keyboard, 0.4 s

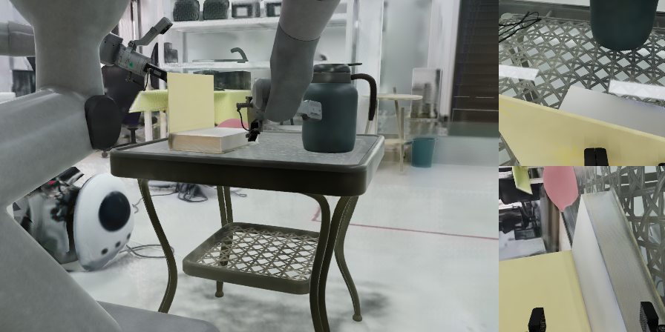R 0 86 1114, -20 27 94, 5 96 -26, 70. L -164 5 1267, 91 41 -8, -8 -1 -100, 0. Camera 500, 0 18 98, 100 0 0

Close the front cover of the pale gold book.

L> d70 f38 s32 i1 q2 j6
